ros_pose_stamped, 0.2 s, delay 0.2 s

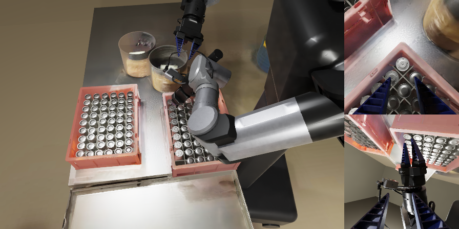R 317 -221 285, 17 86 -48, -95 1 -31, 44. L 340 -113 130, 44 -26 -86, -52 -85 -1, 45. Camera 296 468 860, 6 -57 -82, -99 -10 0
right_pose: {position: {x: 0.3170, y: -0.2213, z: 0.2852}, orientation: {x: -0.657, y: 0.557, z: 0.249, w: 0.443}}
right_gripper: {position: 0.0438}
left_pose: {position: {x: 0.3397, y: -0.1128, z: 0.1302}, orientation: {x: 0.928, y: -0.262, z: 0.254, w: 0.068}}
left_gripper: {position: 0.0451}

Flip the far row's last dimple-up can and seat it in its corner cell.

right_pose: {position: {x: 0.3171, y: -0.2213, z: 0.2852}, orientation: {x: -0.657, y: 0.557, z: 0.249, w: 0.443}}
right_gripper: {position: 0.0446}
left_pose: {position: {x: 0.3558, y: -0.1229, z: 0.1069}, orientation: {x: 0.929, y: -0.260, z: 0.253, w: 0.067}}
left_gripper: {position: 0.0447}
